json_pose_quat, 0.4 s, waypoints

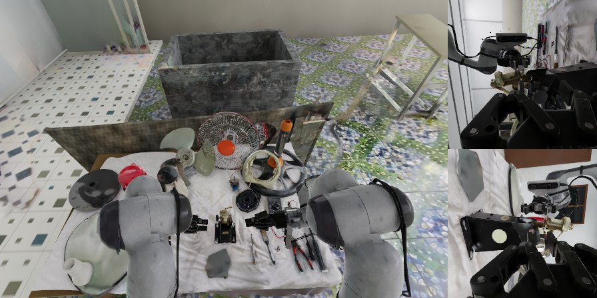R 384 -36 164, 4 99 -14, 7 13 99, 25. L 389 155 159, -8 -99 -14, -2 14 -99, 57. Camera -58 73 1108, 69 -2 -72, -6 -100 -3
{"right": {"position": [0.384, -0.036, 0.164], "rotation": [0.008, -0.037, -0.753, -0.657], "gripper": 0.025}, "left": {"position": [0.389, 0.155, 0.159], "rotation": [0.039, -0.018, -0.755, 0.654], "gripper": 0.057}}

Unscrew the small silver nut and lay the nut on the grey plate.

{"right": {"position": [0.396, -0.021, 0.148], "rotation": [-0.013, -0.039, -0.706, -0.707], "gripper": 0.024}, "left": {"position": [0.402, 0.150, 0.148], "rotation": [0.025, -0.023, -0.706, 0.707]}}
